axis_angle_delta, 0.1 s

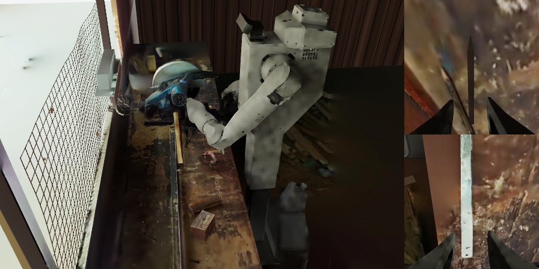R 202 -250 88, 14 -3 -99, 99 1 14, 33. L 393 -251 31, 2 3 -100, -92 40 -1, 34. Camera 515 1646 1337, -9 -82 -56, -99 10 0

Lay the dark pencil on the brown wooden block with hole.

right position: 0.0 0.0 0.0; rotation: -0.50 0.19 -0.84 0.1; gripper: 3.4
left position: -0.5 0.0 -1.2; rotation: 0.02 0.64 -0.77 0.5; gripper: 3.4
